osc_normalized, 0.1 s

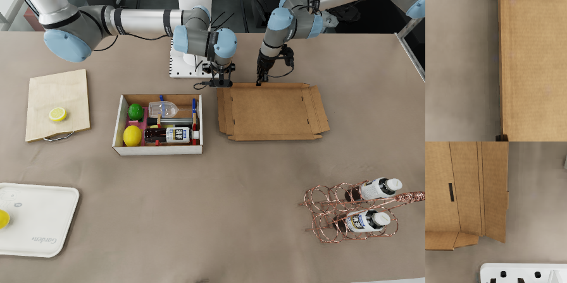R 182 89 92, -47 1 -88, -2 -100 0, 27. L 201 287 42, 7 0 -100, 100 -2 7, 4. Camera 855 -9 799, -43 7 -90, 6 100 5

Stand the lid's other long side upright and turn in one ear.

[-0.008, 0.007, -0.093, 0.000, 0.000, 0.000, -0.55, 0.000, 0.000, 0.000, 0.000, 0.000, 0.000, 1.00]
